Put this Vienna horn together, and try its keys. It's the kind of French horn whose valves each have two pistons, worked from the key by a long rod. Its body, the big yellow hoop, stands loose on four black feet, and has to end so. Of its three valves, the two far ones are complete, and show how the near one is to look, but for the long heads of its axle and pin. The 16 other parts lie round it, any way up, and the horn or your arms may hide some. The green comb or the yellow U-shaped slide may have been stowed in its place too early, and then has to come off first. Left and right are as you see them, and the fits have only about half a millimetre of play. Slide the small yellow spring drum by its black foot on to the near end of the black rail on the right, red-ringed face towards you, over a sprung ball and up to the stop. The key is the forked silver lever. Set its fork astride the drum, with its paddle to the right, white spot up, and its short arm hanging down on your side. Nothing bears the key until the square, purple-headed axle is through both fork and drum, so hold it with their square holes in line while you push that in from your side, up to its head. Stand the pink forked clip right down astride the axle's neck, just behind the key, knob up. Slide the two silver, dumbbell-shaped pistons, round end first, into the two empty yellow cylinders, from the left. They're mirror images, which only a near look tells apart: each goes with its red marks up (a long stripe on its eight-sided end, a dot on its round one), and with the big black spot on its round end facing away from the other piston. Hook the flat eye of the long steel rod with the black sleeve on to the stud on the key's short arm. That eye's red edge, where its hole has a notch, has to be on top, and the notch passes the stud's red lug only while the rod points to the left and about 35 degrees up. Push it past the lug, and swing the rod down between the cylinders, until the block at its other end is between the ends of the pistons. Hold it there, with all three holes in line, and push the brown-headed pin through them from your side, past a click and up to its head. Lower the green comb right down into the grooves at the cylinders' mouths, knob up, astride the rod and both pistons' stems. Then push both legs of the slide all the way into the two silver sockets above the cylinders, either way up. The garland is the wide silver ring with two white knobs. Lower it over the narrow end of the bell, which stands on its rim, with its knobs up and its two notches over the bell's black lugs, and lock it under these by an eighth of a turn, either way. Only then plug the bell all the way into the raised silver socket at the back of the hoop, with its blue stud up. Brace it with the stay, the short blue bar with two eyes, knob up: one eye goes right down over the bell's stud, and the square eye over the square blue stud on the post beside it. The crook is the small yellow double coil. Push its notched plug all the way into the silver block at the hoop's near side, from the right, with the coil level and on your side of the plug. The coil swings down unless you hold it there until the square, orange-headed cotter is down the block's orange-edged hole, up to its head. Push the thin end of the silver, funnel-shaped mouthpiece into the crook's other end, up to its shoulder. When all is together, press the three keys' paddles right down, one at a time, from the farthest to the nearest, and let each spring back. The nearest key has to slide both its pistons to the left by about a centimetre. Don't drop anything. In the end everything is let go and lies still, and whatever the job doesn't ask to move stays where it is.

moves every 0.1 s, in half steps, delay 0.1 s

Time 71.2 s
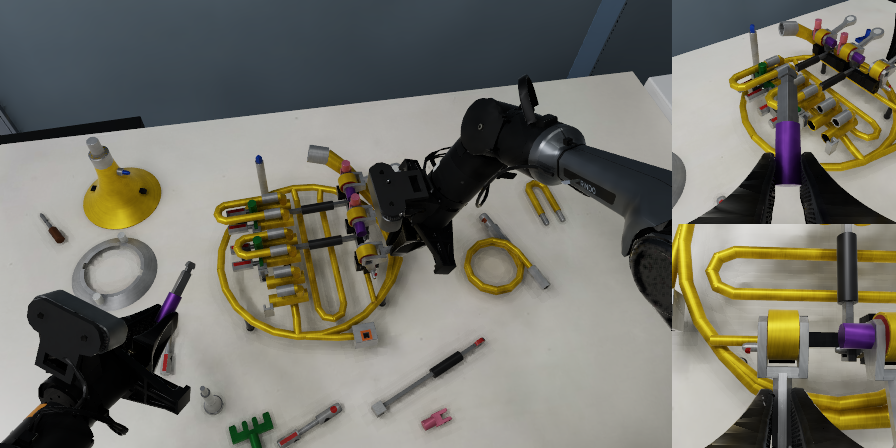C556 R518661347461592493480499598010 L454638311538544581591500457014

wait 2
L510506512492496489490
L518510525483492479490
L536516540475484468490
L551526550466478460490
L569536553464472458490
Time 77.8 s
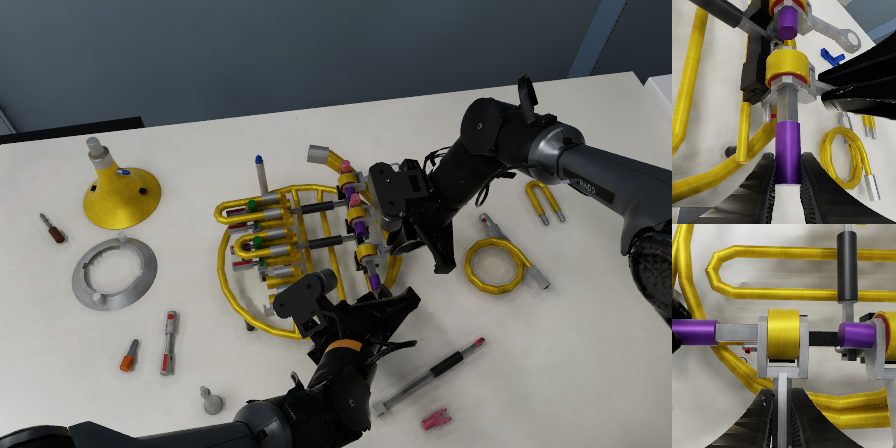C556 R518661347461592493480499598010 L513662330534550579569429515014

L499500504
hold
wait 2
R500500500500500502514
R500500500500500502512
R500502500498500502509
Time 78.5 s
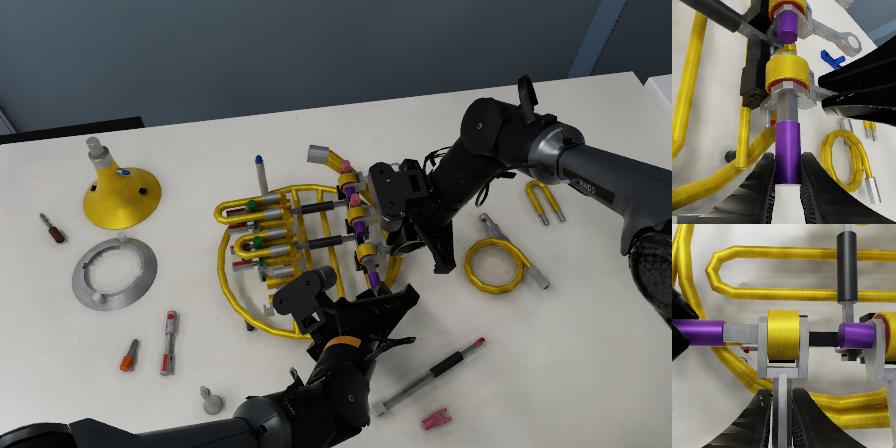C556 R518661347461592493480499598016 L513662331534551579569429515014

hold
hold
hold
R506494501
R510484502
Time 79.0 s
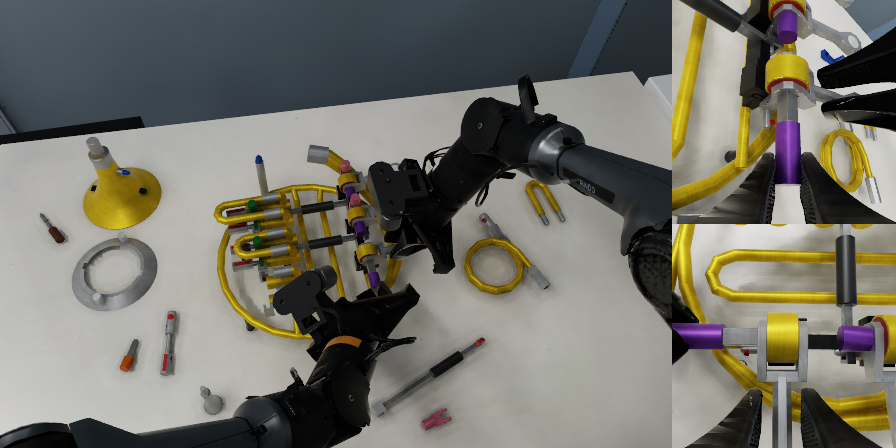C556 R518661347460591493480499598021 L513662331534551579569429515014

R516470501
R522458501500500498500
R518464501
R512476500
R509490497
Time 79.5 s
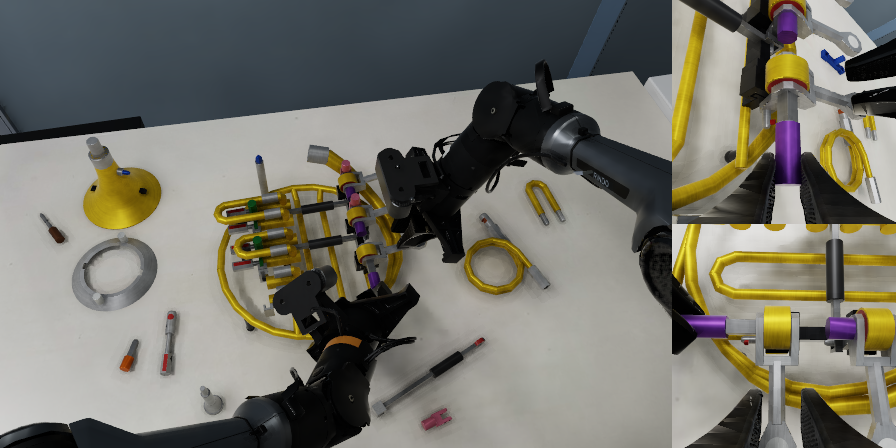C556 R520656348459591493480499598021 L513662331534551579569429515014

R507494497
R507494497
R505494497
R502496498
hold
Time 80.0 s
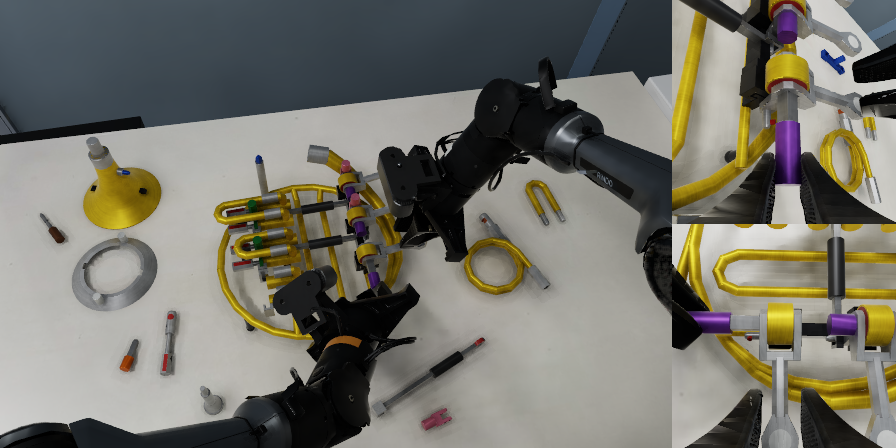C556 R521655348461592493480499598021 L513662331534551579569429515014

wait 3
L500500500498502498490
hold
L499500504
L499502504
L499502506
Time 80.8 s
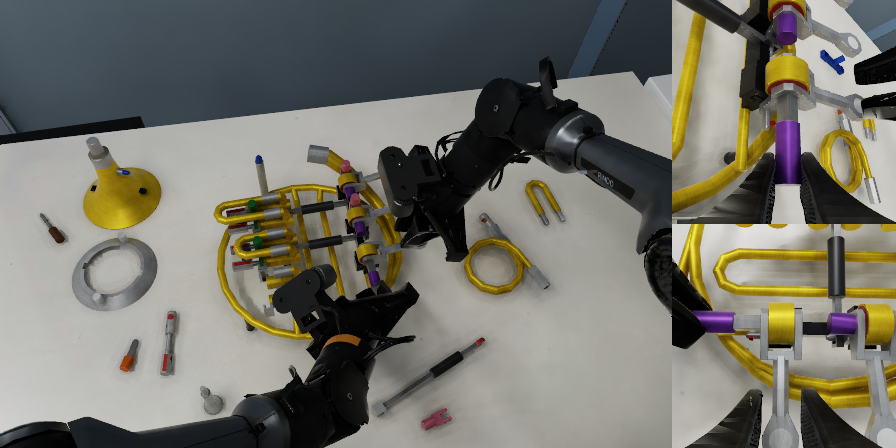C556 R521655348461592493480499598021 L513662332535550579569429515014

hold
hold
hold
hold
hold
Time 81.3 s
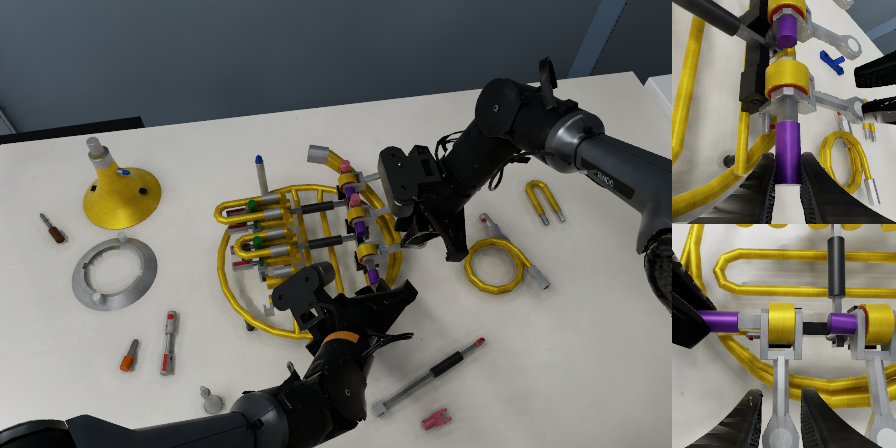C556 R521655348461592493480499598021 L513662332535551579569429515014

hold
L502500498
hold
L502500502
L499500504500498500490
L498500510
L498500512
L498500516
L495500517
